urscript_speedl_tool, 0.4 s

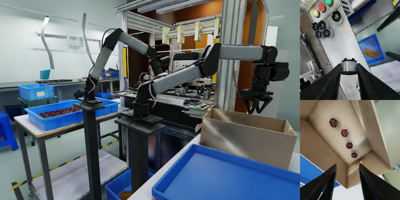R 465 195 681, -3 100 0, 94 3 33, 48. L 95 143 1027, 38 91 -17, -87 29 -39, 34. Camera 376, 0 21 98, 100 0 0

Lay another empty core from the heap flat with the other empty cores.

speedl(in_tool([0.001, 0.000, 0.001, 0.00, 0.00, 0.00]), a=5) # right
rq_move(116) # right
speedl(in_tool([0.018, -0.010, 0.012, -0.03, -0.12, 0.18]), a=5) # left
rq_move(255) # left
